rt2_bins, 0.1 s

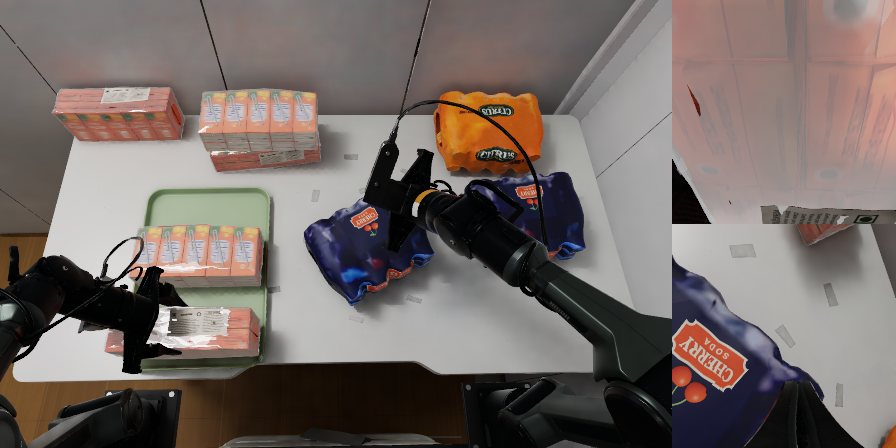R 346 -109 202, 56 32 -77, 82 -34 46, 0. L 137 244 118, -10 -47 -88, 99 -3 -10, 70. Camera 2 -2 862, 40 -3 -92, -1 -100 2

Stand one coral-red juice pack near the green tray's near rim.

0 128 128 128 128 128 128 255 129 129 125 129 127 129 179
